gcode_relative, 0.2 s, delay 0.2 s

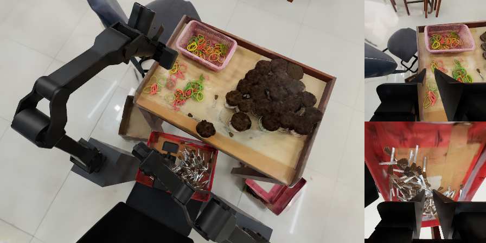R 108 54 57, 10 -16 -98, 98 20 7, 16. L 450 258 307, 59 -8 -80, -12 -99 1, 17. Camera 106 10 921, 22 9 -97, 44 -90 1

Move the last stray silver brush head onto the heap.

T1 G91 G1 X-1.9 Y7.1 Z-3.1 A1.1 B0.6 C-1.4 S16.1
T2 G91 G1 X0.0 Y0.0 Z0.0 A0.0 B0.0 C0.0 S17.3
